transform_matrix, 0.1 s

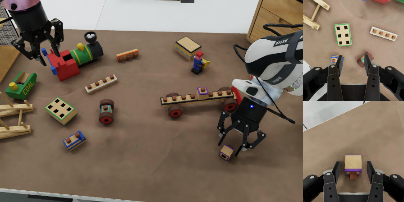R 342 -183 31, -59 40 -70, 57 82 -1, 53. L 480 355 251, -1 0 -100, 80 -60 -1, 45. Camera -7 -2 703, 61 9 -79, 9 -100 -4
right matrix: -0.575 0.568 -0.589 0.342 0.407 0.823 0.396 -0.183 0.710 -0.011 -0.704 0.031; gripper: 0.053
left matrix: 0.599 0.801 -0.005 0.480 0.801 -0.599 0.004 0.355 0.000 -0.007 -1.000 0.251; gripper: 0.045

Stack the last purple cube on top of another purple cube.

right matrix: -0.583 0.564 -0.586 0.339 0.404 0.826 0.393 -0.183 0.705 -0.008 -0.709 0.022; gripper: 0.054
